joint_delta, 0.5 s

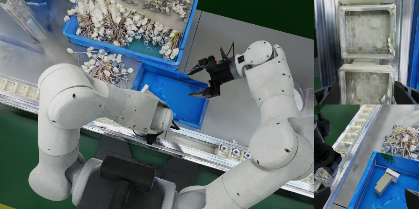R joints -136 64 107 -75 104 -23 83, 411 -104 312, -32 71 -63, 94 33 -10, 79. L joints 126 97 -132 -122 60 -30 11, 232 -17 147, -1 0 -100, 100 -2 -1, 51. Camera 100 -56 1114, 24 7 -97, 28 -96 1

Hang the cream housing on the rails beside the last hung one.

R500500500500500500500501 L512505509500501507492487
